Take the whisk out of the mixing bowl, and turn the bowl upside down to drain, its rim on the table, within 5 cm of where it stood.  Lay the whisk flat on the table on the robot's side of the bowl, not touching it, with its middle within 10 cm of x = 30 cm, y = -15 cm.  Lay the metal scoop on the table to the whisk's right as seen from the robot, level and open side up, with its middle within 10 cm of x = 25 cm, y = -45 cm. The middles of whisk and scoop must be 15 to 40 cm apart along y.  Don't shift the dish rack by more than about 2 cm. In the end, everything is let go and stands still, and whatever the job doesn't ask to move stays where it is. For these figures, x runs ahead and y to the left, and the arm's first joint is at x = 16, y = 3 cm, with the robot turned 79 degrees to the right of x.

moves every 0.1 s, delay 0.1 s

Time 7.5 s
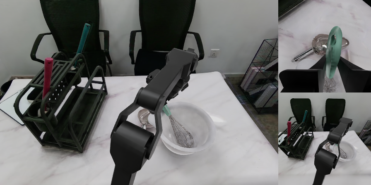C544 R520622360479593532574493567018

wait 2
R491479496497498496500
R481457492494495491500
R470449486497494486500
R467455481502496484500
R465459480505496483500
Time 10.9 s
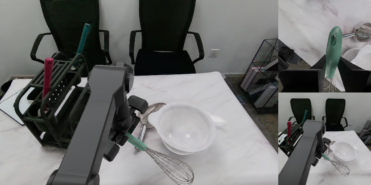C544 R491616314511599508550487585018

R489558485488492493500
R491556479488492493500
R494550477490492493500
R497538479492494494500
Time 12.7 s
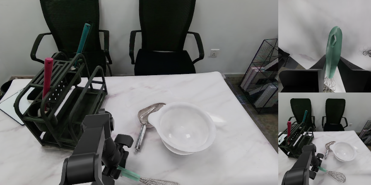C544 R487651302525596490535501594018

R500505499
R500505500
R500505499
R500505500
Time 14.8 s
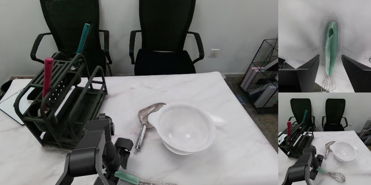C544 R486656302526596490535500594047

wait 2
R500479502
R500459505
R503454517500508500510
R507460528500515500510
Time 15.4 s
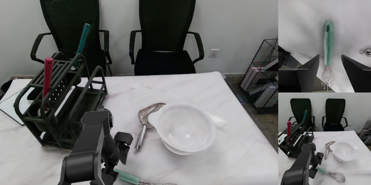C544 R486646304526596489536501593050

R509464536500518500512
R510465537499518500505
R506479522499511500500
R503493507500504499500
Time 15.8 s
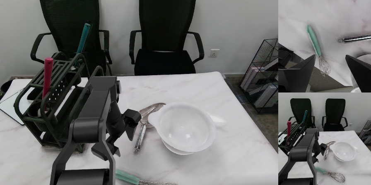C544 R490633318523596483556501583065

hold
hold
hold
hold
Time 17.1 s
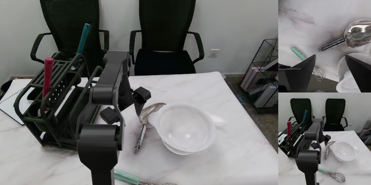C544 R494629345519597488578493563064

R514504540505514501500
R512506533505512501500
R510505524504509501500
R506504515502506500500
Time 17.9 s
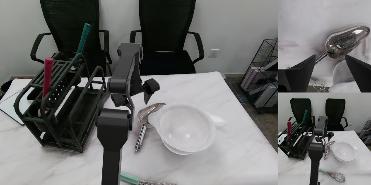C544 R500632362516598492590489543064

hold
R500506499498500500488
R501511498496500501488
R502515497495499501500
R501515497495499501500
R501514497495500500500
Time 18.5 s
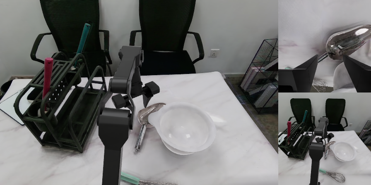C544 R501636361515598487590492544052

R501514498495500500500
R501510498497500500500
R502508498498500500491
R502509498498500500491
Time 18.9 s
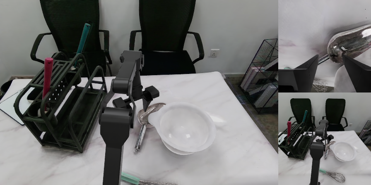C544 R501641360515597481590495544048

R502510498498500501500
R501510498497500501500
R501509499
R501508498498500500500
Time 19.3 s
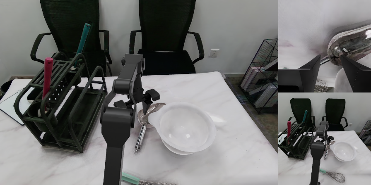C544 R502645359514597478590497544043

R500507498
R500504499
R501504500499500500491
R502504499499500500491
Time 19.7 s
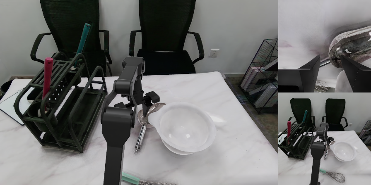C544 R502647358514596477590498544039

R501504499
R501505499499500500500
R500504499
R501504498498500500500
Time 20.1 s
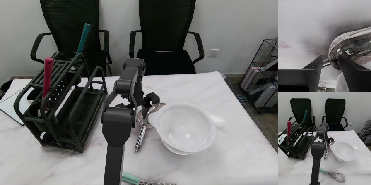C544 R502649358514596476590498544034

R501504499
R501504500
R501504499
R501505498499500501500
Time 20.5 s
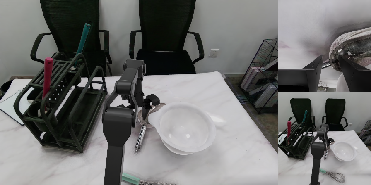C544 R502651357514595474590499544034

R500505499
R500503499499500500500
R500502500499500500466
R501500501500500500466
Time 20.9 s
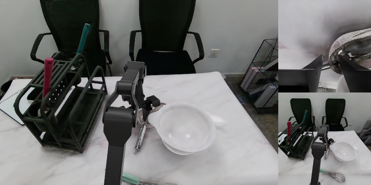C544 R503652357514595473590500544026

R500500500500500500481
hold
hold
hold
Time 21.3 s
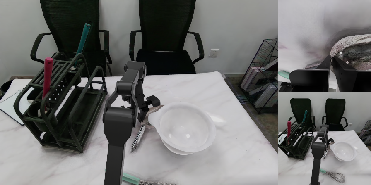C544 R503652357514595473590500544003

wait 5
R494484500501494500497
R488467500503489499497
R483462500504484499497
R483467500505483498497
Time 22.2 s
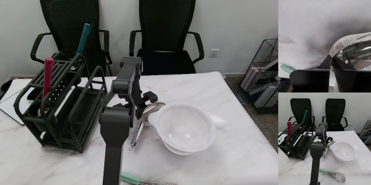C544 R499645357516596476585499553002

R485470498505482498497
R486469496506482498497
R490462490507483498497
R493456484509484497497
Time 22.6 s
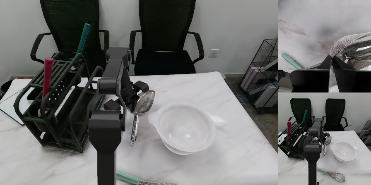C544 R493632356522597488569493572002

R496453480510484496497
R498453478510484496497
R497453478510484497497
R498452478510484497498
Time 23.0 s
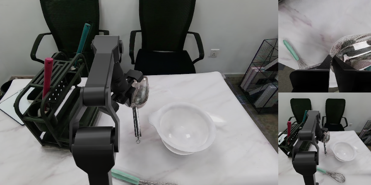C544 R491613348526596507551480584002

R499471487505490498497
R500490496502497499498
hold
hold
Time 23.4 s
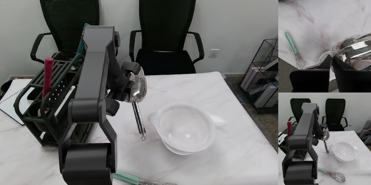C544 R491604344526595516541474588002

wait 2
R502500500
R506500501499499499498
R513501502
R519502504498497499498
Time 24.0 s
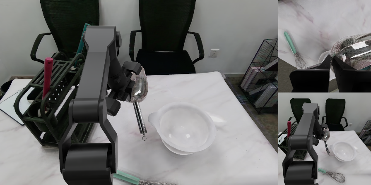C544 R493604344527595516541474588002

R526503504498496499498
R531504505497495499498
R537505503497496499498
R542505502496495499498
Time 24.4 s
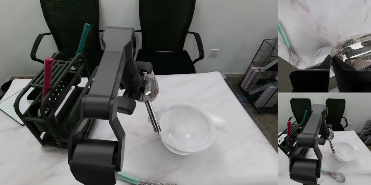C544 R504605346527595514536477590002

R547506499496494498498
R551507496496494498498
R555507492496494498498
R558507488495493498497
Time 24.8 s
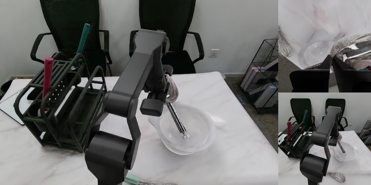C544 R523608345527596511529481594002

R559507484495492498498
R559508480495492498498
R559508474496493498498
R558507470496493498498
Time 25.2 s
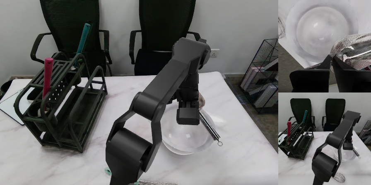C544 R547611338528596507519487597002

R556507467495493498498
R552508464495493498498
R549508461495494499498
R544507460496494499498
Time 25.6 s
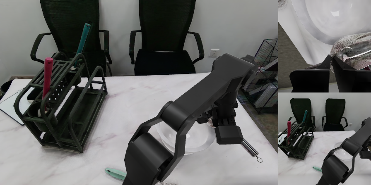C544 R569614324529596504509493599002

R539506460496494499498
R534506462496495498498
R529506465497495499498
R524505470497496499498
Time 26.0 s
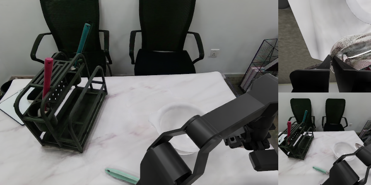C544 R585617308529596502502497600002

R518504475497497499498
R513502482498498499498
R508502490
R503501496
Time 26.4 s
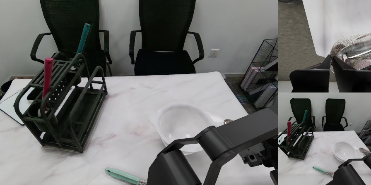C544 R592618299530595501498500600002

hold
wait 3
R503508503
R509528511
R514550520
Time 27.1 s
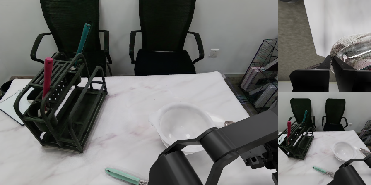C544 R593621299530595501498500600002

R514563524
R509560521
R504541514
R501518505
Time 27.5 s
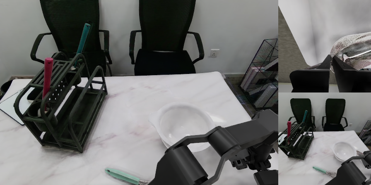C544 R596644308529596501497500600002

R500503500
hold
hold
hold
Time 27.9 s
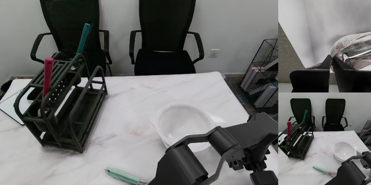C544 R596646308530596501497500600002

R500503500
R500504501
R501505501
R501504500
R500505500
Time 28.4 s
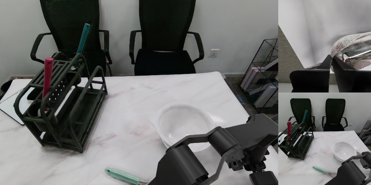C544 R596647308530595501497500600002

R500505500
R500506499
R500504500
R500505500
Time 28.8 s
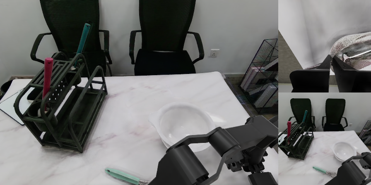C544 R596649308530595501497500600002

R500505501
R500505500
R499505500
R500503499
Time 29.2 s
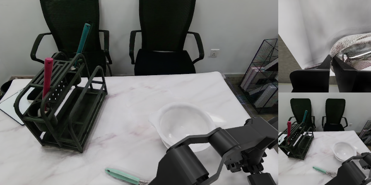C544 R596651308530595501498500600002

hold
hold
hold
R500501500500499500540
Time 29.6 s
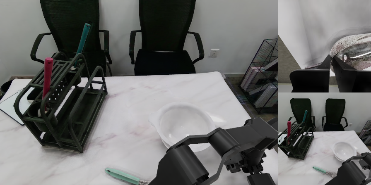C544 R596651308530595501498500600002

R500501500500499500540
R499501500500500500534
R500500500501500500513
hold
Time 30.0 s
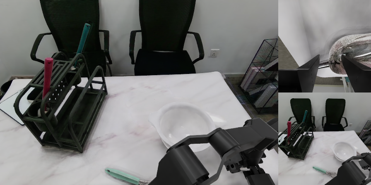C544 R596652308530595501497500600045

hold
hold
hold
R494481498
R490461496501501500500
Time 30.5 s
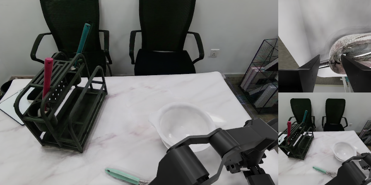C544 R596651308530595501497499600045

R478457493508504498500
R467464492513506498500
R463468491516507497500
R461468491516506497500
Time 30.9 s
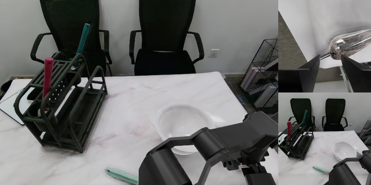C544 R587635305533594511503488599045

R461468491517506497500
R461468491516506497500
R462468491516507497500
R462468491516506498500
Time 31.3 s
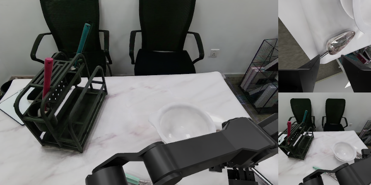C544 R571621302539588528511466593045

R477481495510503499500
R492494499503501499500
hold
hold
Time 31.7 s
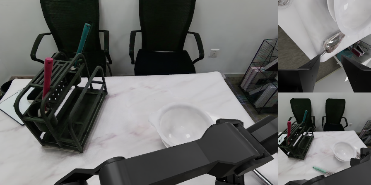C544 R564614300542584536515455588045

hold
hold
R498499501
R490500505502501499500
R481499510504504497500
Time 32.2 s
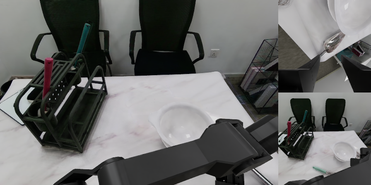C544 R563614300542583536515455588045

R471500513505505496500
R465500514508506495500
R460503514511507495500
R457505513514508495500
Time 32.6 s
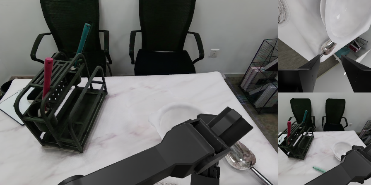C544 R551614305550577540518446583045

R457508509516508495500
R460511506518507496500
R464514504520506497500
R469515503520505499500
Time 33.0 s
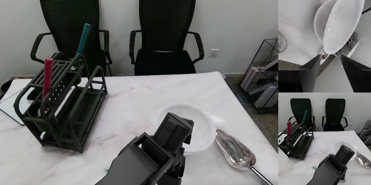C544 R534617309559563550521428566045

R474515502519504500500
R480513501516503501500
R486510501512502501500
R492506501508502501500
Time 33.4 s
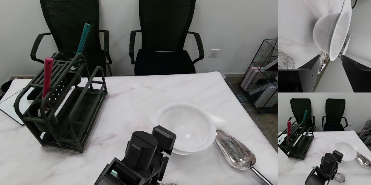C544 R524623309562550560524415546045

R497503500503501500500
hold
hold
hold
